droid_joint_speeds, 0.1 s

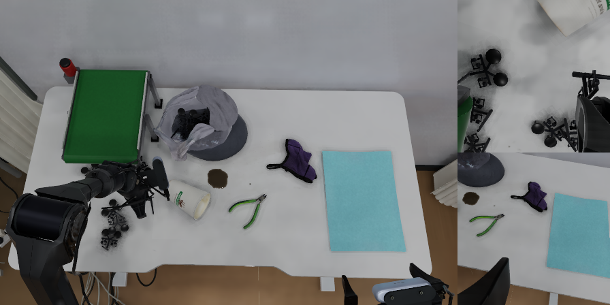R joints 2 -1 -25 4 70 -9, 90 -286 355, 75 9 -66, 16 -99 5, 125. L joints -10 114 -52 0 26 59, 314 235 119, 6 -2 -100, -94 -32 -5, 10. Camera 43 -4 1116, 37 0 -93, 0 -100 -1

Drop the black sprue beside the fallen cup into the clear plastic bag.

[0.00, 0.00, 0.00, 0.00, 0.00, 0.00, 0.00, -0.03, -0.07, -0.06, 0.01, 0.08, -0.05, 1.00]
